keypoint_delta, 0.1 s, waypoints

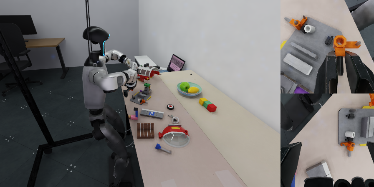R -63 457 758, -9 91 41, 53 -30 79, 81. L -54 511 911, -4 69 -73, -100 3 8, 12. Camera 587, 0 53 85, 100 0 0

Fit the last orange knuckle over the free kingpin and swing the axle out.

R498500499500503497506499503 L504506491510501502487502504
